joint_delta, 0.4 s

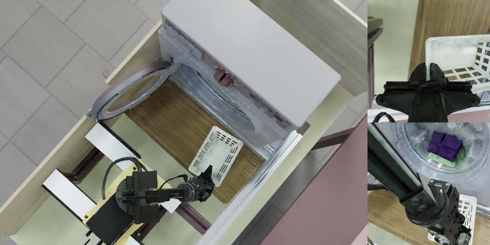R joints -43 4 64 48 18 -12, 160 -102 82, 26 4 -96, 94 22 27, 7. Camera 113 -65 1412, 9 8 -99, 69 -72 0

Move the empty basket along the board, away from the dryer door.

R464554470548491444493
